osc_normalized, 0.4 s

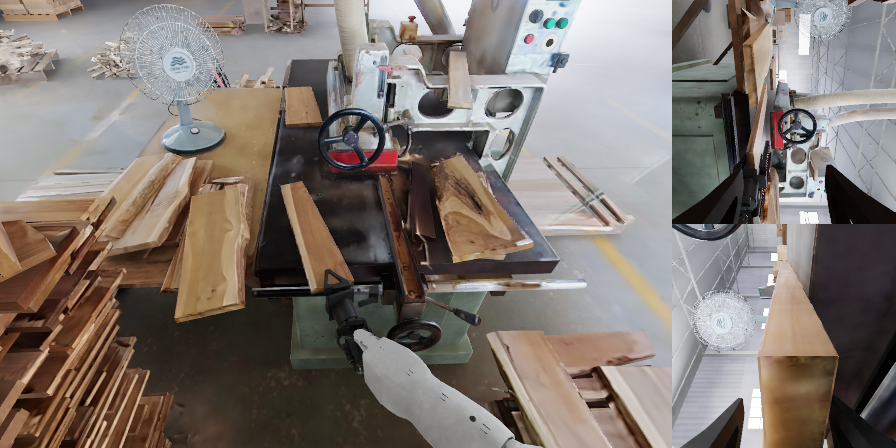R 713 -103 13, 100 7 0, 0 0 -100, 52. L 356 279 119, 99 -16 0, 0 0 100, 50. Base. Head -16 42. Camera 171 40 725, 71 -21 -67, -28 -96 0

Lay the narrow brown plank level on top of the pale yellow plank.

[0.060, 0.015, -0.013, -0.001, 0.008, 0.003, -0.17, 0.000, 0.000, 0.000, 0.000, 0.000, 0.000, -0.15, 0.000, 0.000, 0.000, 0.000, 0.000]
